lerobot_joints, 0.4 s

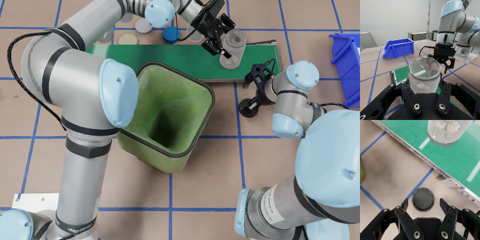R joints 75 -85 142 -155 -78 -54, 424 -290 34, 19 15 -97, 64 -77 0, 87. L joints -109 -139 -63 -86 28 111, 576 -219 156, -45 -77 -45, -87 50 0, 75. Camera 0 -5 926, 38 -3 -93, -2 -100 3
{"right_j1.pos": 75.5, "right_j2.pos": -85.5, "right_j3.pos": 142.0, "right_j4.pos": -155.0, "right_j5.pos": -77.9, "right_j6.pos": -54.1, "right_grip.pos": 100, "left_j1.pos": -109.2, "left_j2.pos": -138.6, "left_j3.pos": -62.7, "left_j4.pos": -85.9, "left_j5.pos": 28.5, "left_j6.pos": 110.7, "left_grip.pos": 86}

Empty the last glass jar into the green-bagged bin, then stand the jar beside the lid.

{"right_j1.pos": 75.5, "right_j2.pos": -86.8, "right_j3.pos": 141.6, "right_j4.pos": -153.5, "right_j5.pos": -77.8, "right_j6.pos": -54.0, "right_grip.pos": 100, "left_j1.pos": -109.2, "left_j2.pos": -138.6, "left_j3.pos": -62.7, "left_j4.pos": -85.9, "left_j5.pos": 28.5, "left_j6.pos": 110.7, "left_grip.pos": 39}
